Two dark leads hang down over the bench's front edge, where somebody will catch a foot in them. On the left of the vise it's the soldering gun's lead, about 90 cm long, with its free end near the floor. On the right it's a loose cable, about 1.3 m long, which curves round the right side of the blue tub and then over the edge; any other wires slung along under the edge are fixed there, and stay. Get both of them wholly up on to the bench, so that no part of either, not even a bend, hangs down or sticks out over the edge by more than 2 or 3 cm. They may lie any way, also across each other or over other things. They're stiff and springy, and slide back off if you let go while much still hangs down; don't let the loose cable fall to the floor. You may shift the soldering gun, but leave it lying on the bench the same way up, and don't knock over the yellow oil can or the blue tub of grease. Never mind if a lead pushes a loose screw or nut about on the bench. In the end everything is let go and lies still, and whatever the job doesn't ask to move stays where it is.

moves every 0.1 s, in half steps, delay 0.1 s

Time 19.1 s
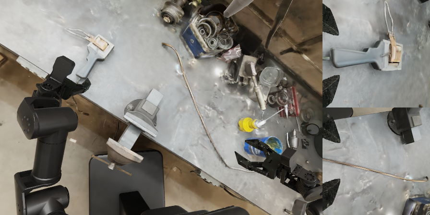C571 R642675234464582545578500562069e672593127 L481714311531576557588500452075e467673196

L522546530
L518540524
L511526518
L507516511
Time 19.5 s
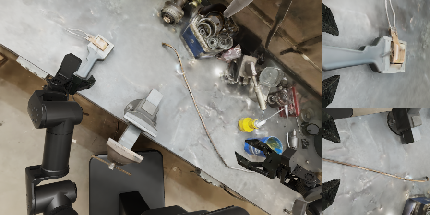C571 R642675234464582545578500562069e672593127 L485722315531576557588500452075e472674199

L503504505
hold
hold
hold
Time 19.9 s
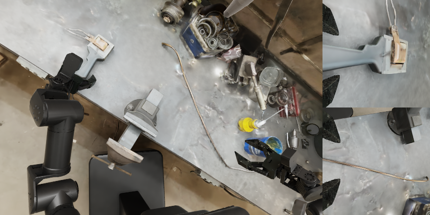C571 R642675234464582545578500562069e672593127 L485723316531576557588500452075e473674200

L500500500500500500460
L500500500500500500460
L500500500500500500460
L500500500500500500460
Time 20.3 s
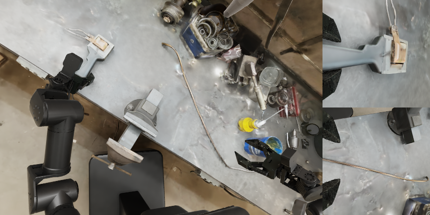C571 R642675234464582545578500562069e672593127 L485723316531576557588500452048e473674200

L498500500500498500460
L498500500500498500460
L498500500500500500460
hold
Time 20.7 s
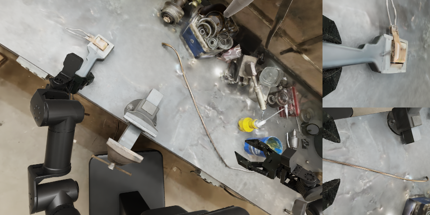C571 R642675234464582545578500562069e672593127 L485723316531576557588500453045e473674200

hold
hold
hold
hold
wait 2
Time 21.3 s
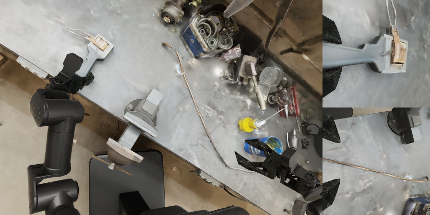C571 R642675234464582545578500562069e672593127 L485723316531576557588500452045e473674200

L500494502
L503488503
L517482520
L530476540
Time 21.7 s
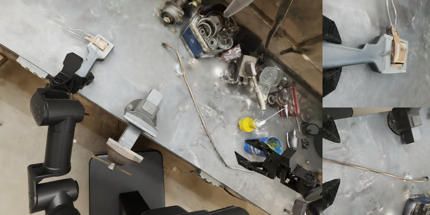C571 R642675234464582545578500562069e672593127 L485723317530577556588499453045e473674202

L547474559506502499490
L559476566509504496490
L564478567509504496490
L563478565507504496490
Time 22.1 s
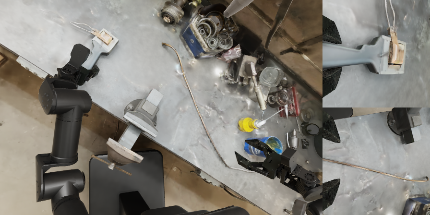C571 R642675234464582545578500562069e672593127 L493722327530576558589500454044e479671210

L566476566507504496490
L563478565507504496490
L565478564507504496490e526466547
L563478565507504496490e524462548
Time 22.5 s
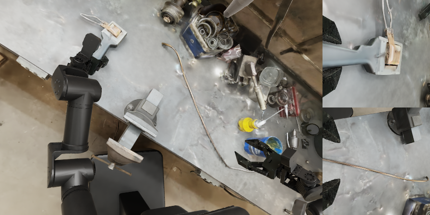C571 R642675234464582545578500562069e672593127 L501721338531574560589500454044e486667219

L563478563507504496490
L565480562507504496490
L564480561507504496490
L562480559505504495490
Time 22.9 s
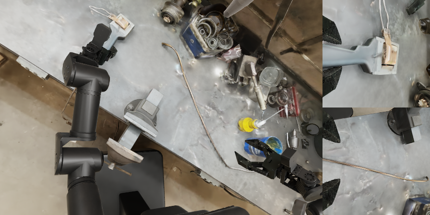C571 R642675234464582545578500562069e672593127 L510720350532572562589501454043e491659228

L550480543503502495490e520444540
L536480530e511458528
L519484518504504501490
L513484511
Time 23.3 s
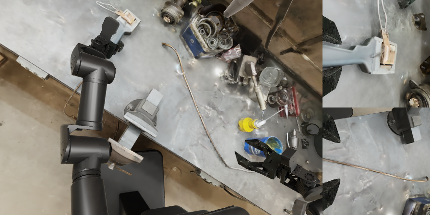C571 R642675234464582545578500562069e672593127 L516719356533571562588499453043e496649235

L513484509
L513484509
L512484507
L512484507
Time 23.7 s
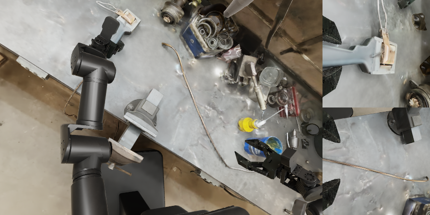C571 R642675234464582545578500562069e672593127 L516719356533571562588500453043e496649235

L512484507
L510488506
L510490506
L509492504
